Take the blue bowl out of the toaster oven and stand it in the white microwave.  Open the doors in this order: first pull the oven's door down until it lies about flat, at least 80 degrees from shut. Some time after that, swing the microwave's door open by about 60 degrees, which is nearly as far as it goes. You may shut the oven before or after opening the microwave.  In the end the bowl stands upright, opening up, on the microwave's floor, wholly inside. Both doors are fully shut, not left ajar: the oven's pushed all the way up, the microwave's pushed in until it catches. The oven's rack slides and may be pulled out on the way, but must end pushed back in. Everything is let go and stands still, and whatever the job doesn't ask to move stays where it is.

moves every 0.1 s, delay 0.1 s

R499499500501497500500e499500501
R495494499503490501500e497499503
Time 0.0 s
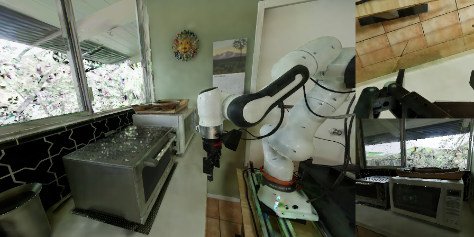C514 R535592363509600498446503416089e642486370

R488487499506479501500e494497505
R480478498510467502500e489495508
R470468495513456502500e484493511
R462460492517447501500e478492513
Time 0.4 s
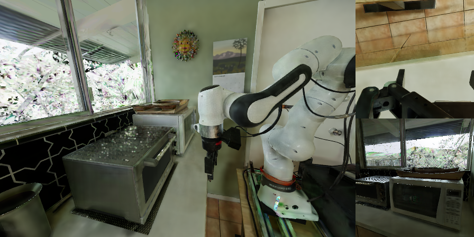C514 R531588363505600507468509406089e641485372

R455453489520441500500e473490513
R450447487523438499500e469490513
R445441484526437498500e466490511
R443437481528439497500e464491510
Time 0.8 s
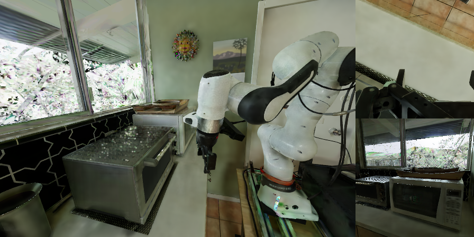C514 R518574360490595529526530408089e637484375

R442435478529442496500e463492508
R444435476529447496500e464493505
R448438476528454496500e466494503
R455444477526462497500e469495502
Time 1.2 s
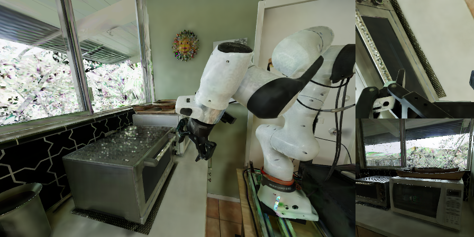C514 R504558354471586542565550442089e631482377

R464453481522470497500e473496501
R474466486516480497500e479497500
R483479493510489497500e484498500
R489488498506494498500
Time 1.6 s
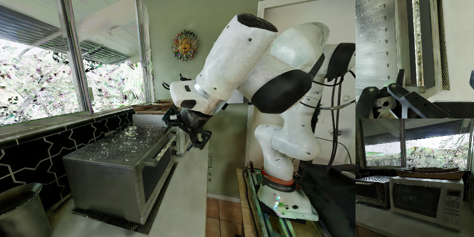C514 R495546348459577548578558474089e626481377

R493492500504497498500
R495493501503498499500
R496493501
R496492501
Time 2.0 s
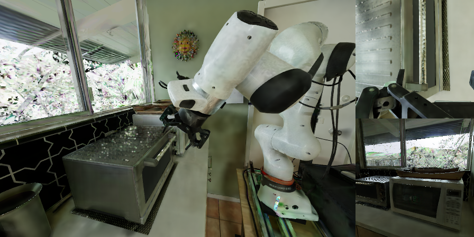C514 R494545348458576549579557478089e624481377

R497494500
R497496500
R498499500
hold
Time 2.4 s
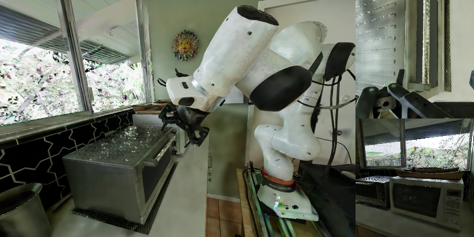C514 R493543348458576550579557480089e623481377

hold
hold
hold
hold
R495510506500500500477
